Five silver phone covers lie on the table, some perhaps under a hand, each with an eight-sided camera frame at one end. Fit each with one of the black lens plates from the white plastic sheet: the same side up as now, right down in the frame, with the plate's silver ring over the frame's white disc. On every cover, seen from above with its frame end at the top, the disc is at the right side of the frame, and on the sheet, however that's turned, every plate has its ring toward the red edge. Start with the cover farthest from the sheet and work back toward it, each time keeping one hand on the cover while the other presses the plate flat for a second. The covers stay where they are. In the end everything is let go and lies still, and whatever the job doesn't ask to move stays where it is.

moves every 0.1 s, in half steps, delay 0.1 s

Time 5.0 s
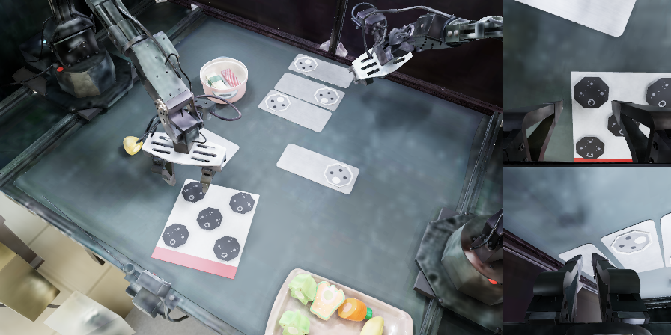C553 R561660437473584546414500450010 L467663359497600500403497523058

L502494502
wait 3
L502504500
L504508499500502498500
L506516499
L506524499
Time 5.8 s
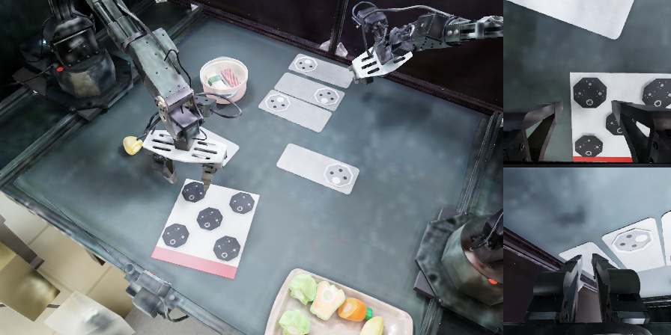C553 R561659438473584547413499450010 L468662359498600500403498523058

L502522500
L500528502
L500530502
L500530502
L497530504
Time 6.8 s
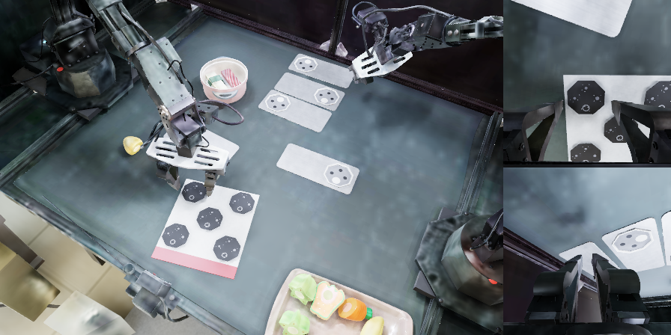C553 R561659438473584547413499450010 L469667359499600499403500523058

L497518504
L499516504
L497516504
L497516504
L498512502
L498508500
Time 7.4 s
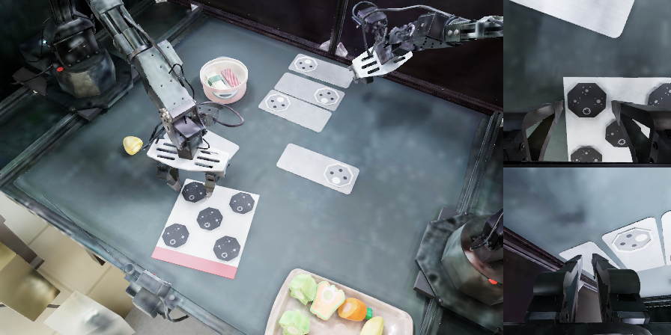C553 R561659438473584547413500450010 L469668359499600500403499523058

hold
hold
hold
hold
L500500500500500498483
L500498500500500498483
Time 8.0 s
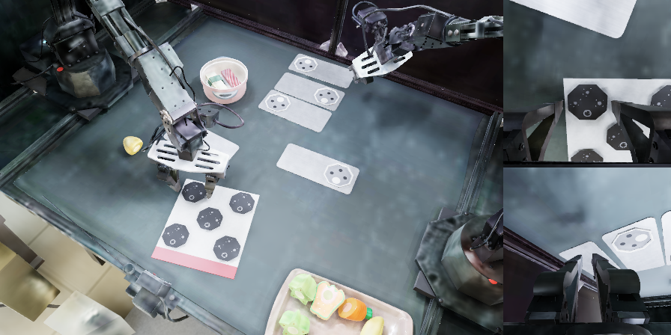C553 R561659438473584547413500450010 L468669359498600501403498523054

L500500500500500498491
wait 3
L500498500500500500506
hold
L500484498
L503470496
L506454501500512498500
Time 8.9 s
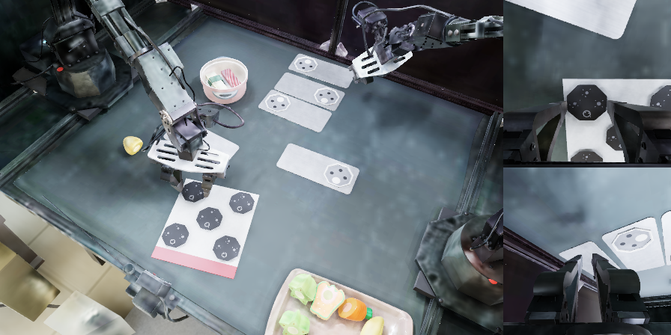C553 R561659438473584547413500450010 L468669360498600501403498523045

L512440502496522497500
L522442513495534495500
L531452527495540495500
L540466542497540495500
L541476550498540498500
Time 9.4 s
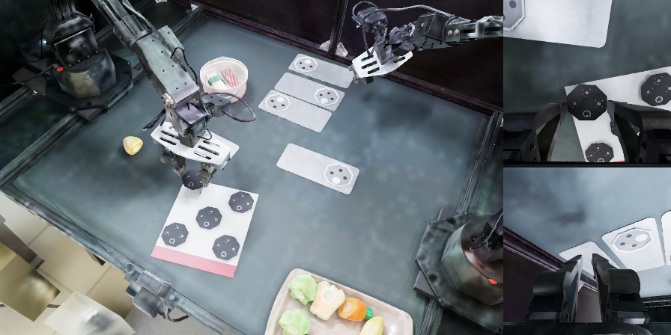C553 R561659438473584547413499450010 L470663364498600502411497546045

L541482554498540498500
L540484556498542498500
L538486556498542498500
L538488556498542498500
L538486556498542498500
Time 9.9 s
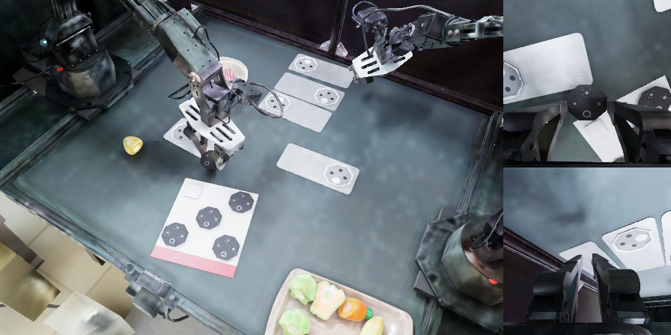C553 R561659438473584547413499450010 L478662376498600502432497573045

L538486556498542498500
L540486556499540496500
L543486555499540496500
L543486555499542496500
L543486553498542498500
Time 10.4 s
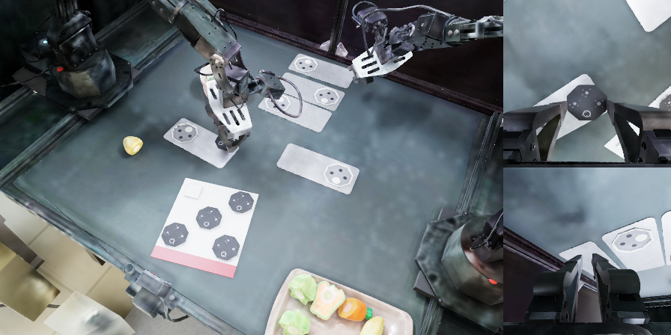C553 R561659438473584547413499450010 L484662389498600503462497592045

L547486551497542495500
L547488551499540496500
L547492551498540498500
L547492551498542498500
L547492553498542498500
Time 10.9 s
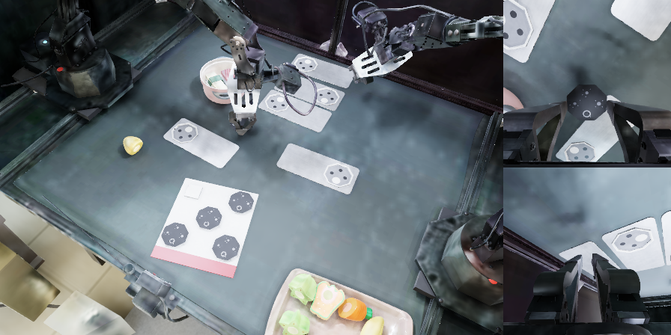C553 R561659438473584547413499450010 L492661401499600502496498600045

L547492553499540496500
L547492553499540496500
L547492553499542496500
L549492553498542498500
L549490553498540498500
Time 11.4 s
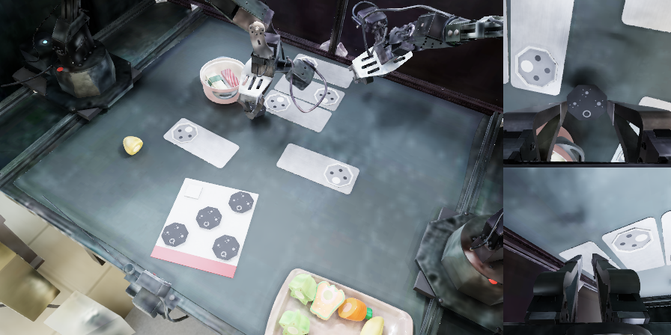C553 R561659438473584547413500450010 L499661413499600502531498595045

L547490555499540496500
L547490555499542496500
L547490553499542496500
L549488553499542496500
L549488555499540496500
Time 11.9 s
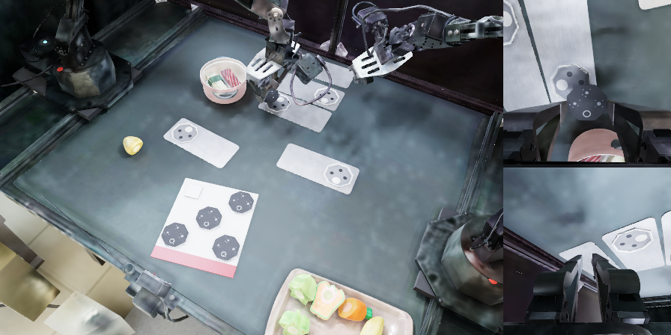C553 R561659438473584547413499450010 L507661426500600502562499578045

L549488555499540496500
L548488557499540496500
L547488555499540496500
L547488555499542496500
L547488555499542496500
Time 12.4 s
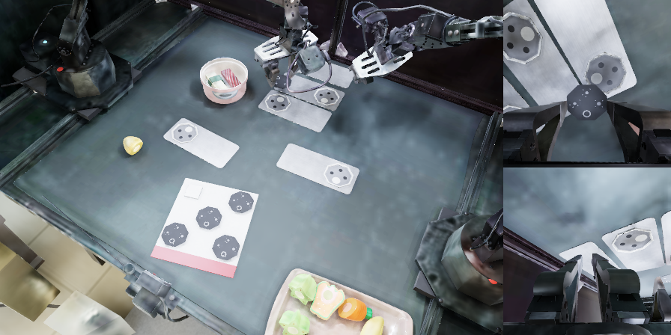C553 R561659438473584547413499450010 L515661438500600501585499552045

L547488555499542496500
L546488557499540496500
L546486557499540496500
L544486557499540496500
L544486557499542496500
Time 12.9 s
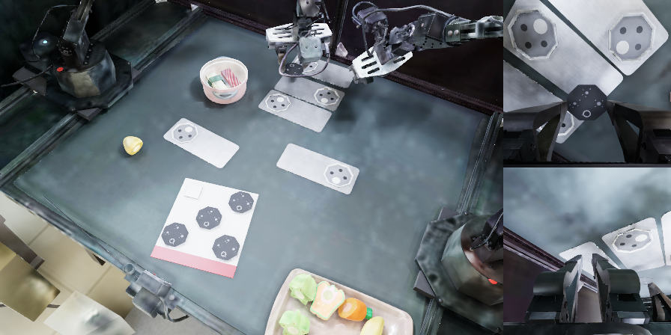C553 R561659438473584547413499450010 L524662450500600501598500519045

L544486557499542496500
R495506521 L539490550499540496500
R492514539 L535494539499540496500
R490512539 L525492526499526496500
R491516537 L520492515499518496500
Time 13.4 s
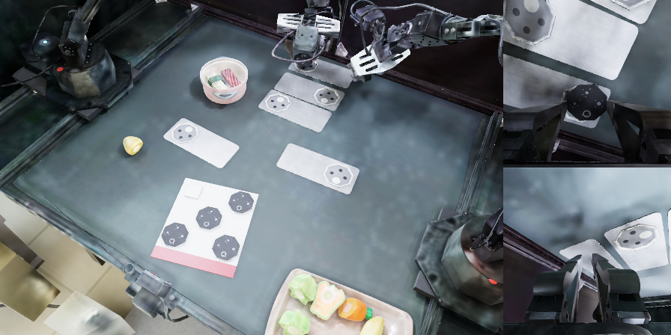C553 R560660441473584547413500450010 L530663461500600500599500486045

R493516537 L517494508499518496500
R491516537 L515494506499518494500
R491514533 L515492508499514494500
R494510529 L513492508499510494500
R494510525 L511492508499508496500
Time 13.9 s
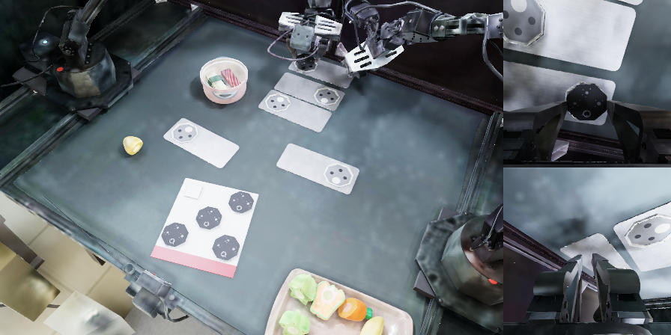C553 R559662447473584547413500450010 L532665462500600500596500473045

R495508520502502502500 L511490506499506496500
R495510518 L511494506499516496500
R495510518 L511496506499530496500
R498508516 L509496505499524496500
R498506514 L510494503499512496500
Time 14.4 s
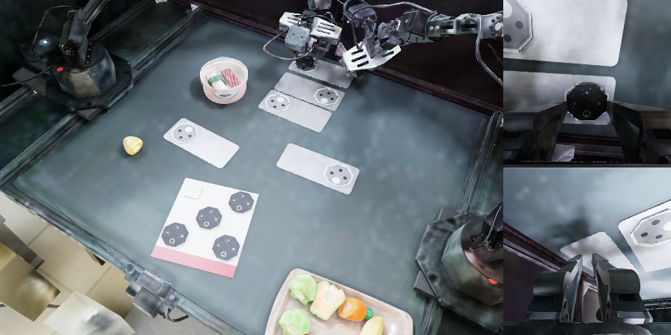C553 R558664449472584547413499451010 L532666463500600500592500460045

R498504512 L508494501499508496500
R499506510 L506494503
R499502510 L504492503
R499502510 L504492503
R499502510 L504490503
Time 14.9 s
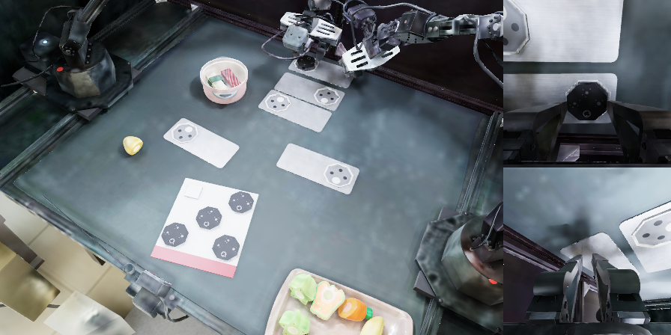C553 R558665449472584547413499451010 L533667463501600500589499455045

R499502510 L504490503
R499502506 L504490501
L504490501
L504490499
L504492501
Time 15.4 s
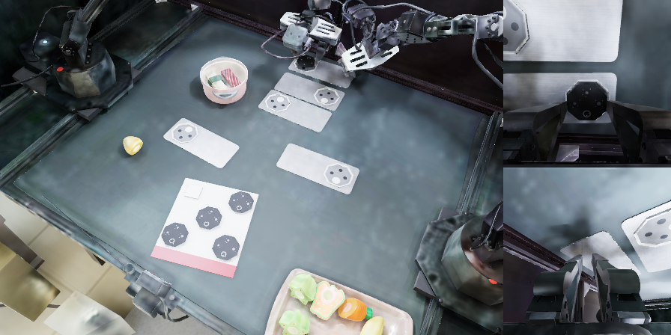C553 R558665450472584547413499451010 L533667463501600499589499455045

L502492500
L502492500
L504492501
L504492501
L504492501
L502494500
L502494500
L502496500
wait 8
R502504500 L498502502
R502510500 L495506503
R502514500 L495508503
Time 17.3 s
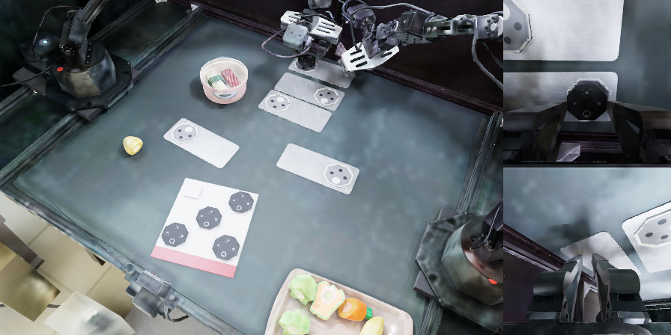C553 R558665451472584547413499451010 L534666463502600499589498455045

R500516500 L492514503
R500514500 L492516503
R502514498 L490516501
R503516496 L490514501
R503512496 L490516499
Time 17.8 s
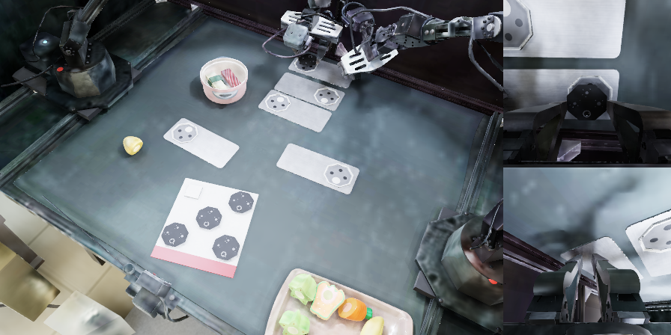C553 R558668451472583548413499451010 L534666464503600500589497455045

R503512494 L490512499
R501510494 L490512499
R501510492 L492510499
R503508494 L496506499
R501506492 L498504500
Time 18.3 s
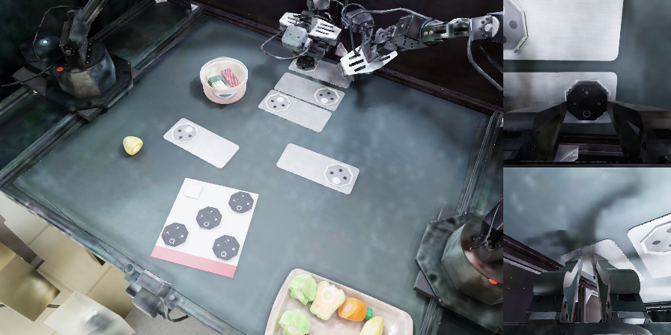C553 R558669452472583548413499451010 L533667464502600499589498455045

R503506494
R501506492
R503506494
R501506494
R501506494 L498506502
R501506494 L498508502
R501506494 L496508501
R501506494 L498504502
R501506494
R501506494
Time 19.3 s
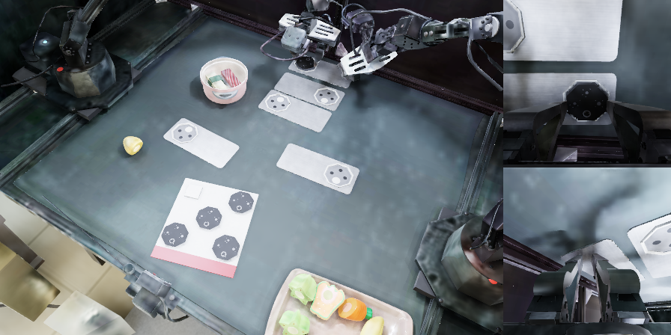C553 R558669452472583548413499451010 L533668464502600499589498455045

R501506494
R501506494
R501506494
R501506494
R501506494 L500502500500498500514
R503506494 L500502500500498500508
R501506494
R501506494
R503506494
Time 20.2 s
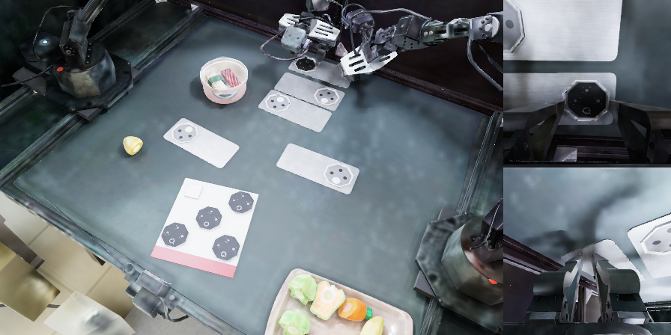C553 R558669452472583548413499451010 L533668464502600499589498455054

R501506494
R503506494
R501506494 L500500500
R503506494 L498498500
R501506494 L500498500
R501506494 L500498500
R503506494
R503506494
R501506494
R501506494
R503506494
R503506494
R501506494
R501506494 L500498500500500500461
R501506494 L502498500500500500461
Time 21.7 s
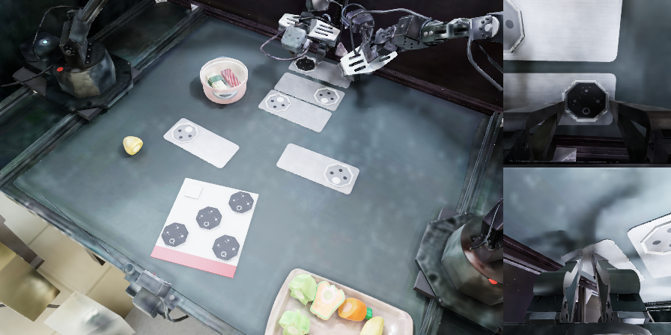C553 R558669452472583548413499451010 L533668464502600499590498456047

R503506494 L502498500500500500475
R501506494 L502498500500500500494
R501506494
R501506494
R501506494
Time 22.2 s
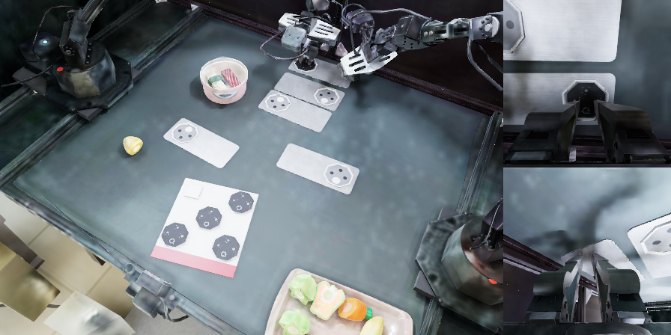C553 R558669452472583548413499451010 L533668464502600499590498456015

R501506494 L502506500
R501506494 L502514500
R501506494 L502520500
R501506494 L500522500
R501506494 L500518500
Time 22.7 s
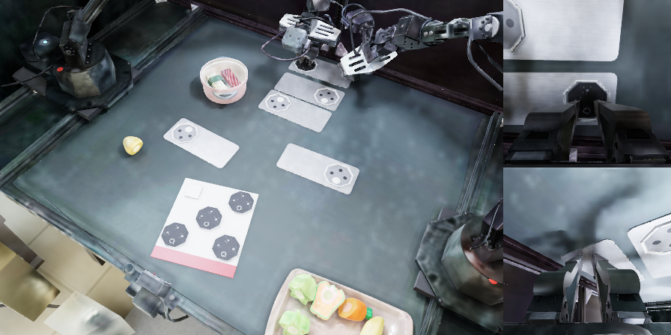C553 R558669452472583548413499451010 L533669464502600499590498456015

R501506494 L500516500
R501506494 L498516500
R501506494 L498514500
R501506494 L498514500
R501506494 L498514500
R503506494 L498514500
R503506494 L498514500
R501506494 L498514500
R501506494 L498514500
R501506494 L498514500
R501506494 L498514500
R501506494 L498514500
R503506494 L498514500
R503506494 L498514500
R501506494 L498514500
R501506494 L498514500
R503506494 L498514500
R501506494 L498514500
R498490498498500498540 L502498500500500502494
R497476504498500498540 L508484501500500502494
R487460492500498498535 L502464498498490500500
